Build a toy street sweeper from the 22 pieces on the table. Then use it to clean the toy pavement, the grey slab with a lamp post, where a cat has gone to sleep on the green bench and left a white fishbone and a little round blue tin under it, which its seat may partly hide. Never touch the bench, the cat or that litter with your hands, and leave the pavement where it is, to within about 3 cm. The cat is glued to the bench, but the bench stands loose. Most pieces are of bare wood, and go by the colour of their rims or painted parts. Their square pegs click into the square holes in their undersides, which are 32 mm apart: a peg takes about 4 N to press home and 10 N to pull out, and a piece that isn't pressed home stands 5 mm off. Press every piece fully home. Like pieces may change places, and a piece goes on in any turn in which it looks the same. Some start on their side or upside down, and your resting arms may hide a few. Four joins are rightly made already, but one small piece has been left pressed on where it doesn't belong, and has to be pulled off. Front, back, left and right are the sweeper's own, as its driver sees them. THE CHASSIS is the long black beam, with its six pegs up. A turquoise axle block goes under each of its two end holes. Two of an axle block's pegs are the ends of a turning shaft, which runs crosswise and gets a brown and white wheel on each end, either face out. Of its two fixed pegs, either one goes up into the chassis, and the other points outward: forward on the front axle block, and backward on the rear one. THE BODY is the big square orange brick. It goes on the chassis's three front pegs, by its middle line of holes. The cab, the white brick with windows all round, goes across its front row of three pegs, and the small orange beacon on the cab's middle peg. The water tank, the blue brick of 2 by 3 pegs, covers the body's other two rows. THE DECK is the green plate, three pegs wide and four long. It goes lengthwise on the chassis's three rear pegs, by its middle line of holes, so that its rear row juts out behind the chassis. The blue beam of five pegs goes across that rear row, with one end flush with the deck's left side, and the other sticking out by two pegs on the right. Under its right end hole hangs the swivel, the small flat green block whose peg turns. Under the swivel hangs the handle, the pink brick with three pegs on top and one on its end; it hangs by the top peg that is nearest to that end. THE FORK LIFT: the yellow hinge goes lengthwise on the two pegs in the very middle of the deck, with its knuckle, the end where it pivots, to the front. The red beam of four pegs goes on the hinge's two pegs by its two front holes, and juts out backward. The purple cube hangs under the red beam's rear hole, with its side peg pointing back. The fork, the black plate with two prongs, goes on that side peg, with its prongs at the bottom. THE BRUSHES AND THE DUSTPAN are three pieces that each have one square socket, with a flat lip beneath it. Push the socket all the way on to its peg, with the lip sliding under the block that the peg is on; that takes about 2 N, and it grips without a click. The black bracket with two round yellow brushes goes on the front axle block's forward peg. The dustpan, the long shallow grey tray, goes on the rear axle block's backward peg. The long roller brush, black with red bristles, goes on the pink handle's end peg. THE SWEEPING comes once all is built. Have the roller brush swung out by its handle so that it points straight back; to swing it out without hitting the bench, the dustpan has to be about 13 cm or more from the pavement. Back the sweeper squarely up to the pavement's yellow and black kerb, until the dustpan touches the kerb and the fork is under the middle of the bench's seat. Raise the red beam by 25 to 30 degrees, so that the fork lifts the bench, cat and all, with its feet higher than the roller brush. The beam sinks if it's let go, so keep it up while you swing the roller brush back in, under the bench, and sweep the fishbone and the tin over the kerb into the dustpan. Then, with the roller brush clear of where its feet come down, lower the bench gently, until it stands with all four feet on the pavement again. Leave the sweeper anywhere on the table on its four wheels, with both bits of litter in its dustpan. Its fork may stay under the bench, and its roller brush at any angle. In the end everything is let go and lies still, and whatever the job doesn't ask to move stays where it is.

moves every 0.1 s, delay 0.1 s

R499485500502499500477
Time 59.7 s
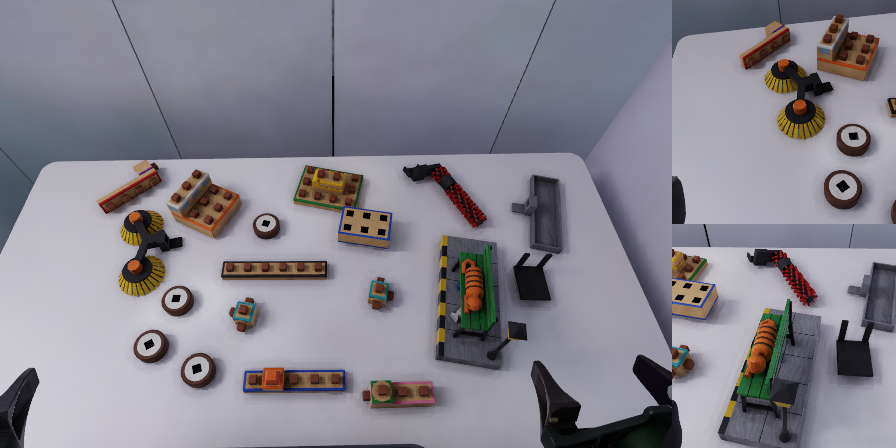C557 R566615277495552585600499507100 L410612271493547588600506504100

R498470501504499500477
R498457502505499500489
R498468502504499500500
R497469504503498502500
R495466505502498505500
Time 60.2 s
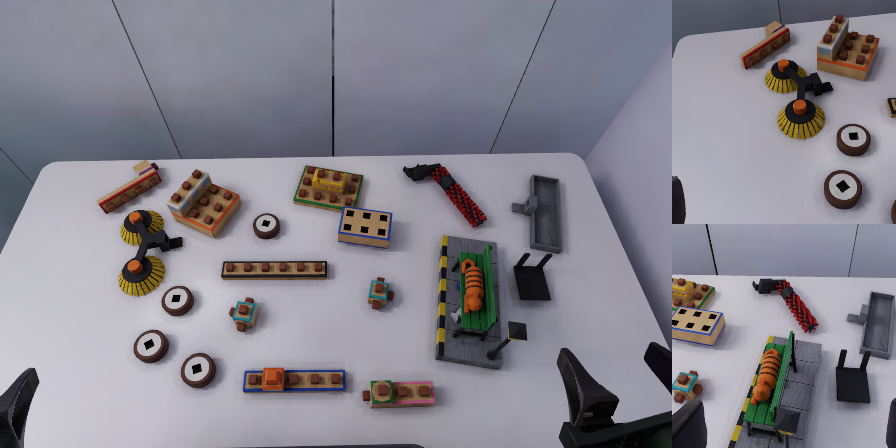C557 R565604278494548588600499508078 L410612271493547588600506504100

R493458507503498507500
R494469506502499506500
R492470509500499508500
R490467513499498511500
R488462516499498514500
